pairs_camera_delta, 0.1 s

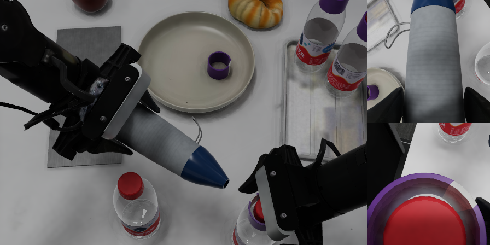R 93 127 580, -57 45 69, -11 -88 47, 84. L -60 5 567, 55 40 73, -54 84 -6, 54. Camera 688, 0 -45 -89

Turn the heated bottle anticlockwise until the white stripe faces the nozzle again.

R: position x=-2 y=-4 z=-1 rotation rx=+0.4 ry=-0.6 rz=+0.5 grip=+1 | L: position x=+0 y=+0 z=+0 rotation rx=+0.0 ry=-0.1 rz=+0.0 grip=-25
